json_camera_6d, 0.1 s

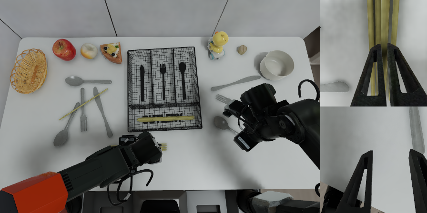R 260 90 602, 0 27 96, 77 -62 18, 26. L -94 147 645, -1 4 100, 3 100 -4, 4. Camera 699, 1 -27 -96
{"right": {"position": [0.260, 0.090, 0.602], "rotation": [-0.644, -0.737, 0.207, 0.765, -0.618, 0.179], "gripper": 0.026}, "left": {"position": [-0.094, 0.147, 0.645], "rotation": [0.999, -0.032, 0.009, 0.032, 0.999, -0.037], "gripper": 0.004}}

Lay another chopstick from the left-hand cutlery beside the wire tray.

{"right": {"position": [0.259, 0.090, 0.602], "rotation": [-0.644, -0.736, 0.207, 0.765, -0.619, 0.179], "gripper": 0.026}, "left": {"position": [-0.079, 0.162, 0.658], "rotation": [0.999, -0.037, 0.019, 0.037, 0.999, -0.015], "gripper": 0.000}}
